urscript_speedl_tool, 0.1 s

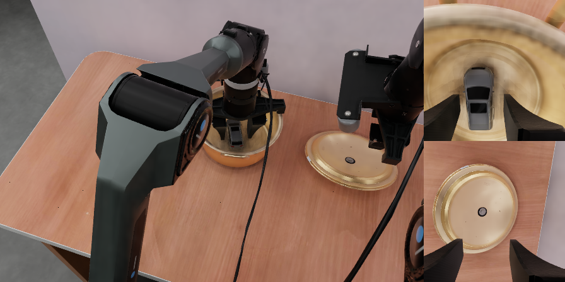R 266 514 366, 5 98 19, 24 -20 95, 49. L 47 636 446, -2 100 -3, 100 2 8, 47. Camera 658, 0 83 55, 100 0 0

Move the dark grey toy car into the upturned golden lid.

speedl(in_tool([0.000, 0.000, 0.000, 0.00, 0.00, 0.00]), a=5) # right
rq_move(131) # right
speedl(in_tool([-0.003, -0.001, -0.019, 0.00, 0.00, 0.00]), a=5) # left
rq_move(133) # left
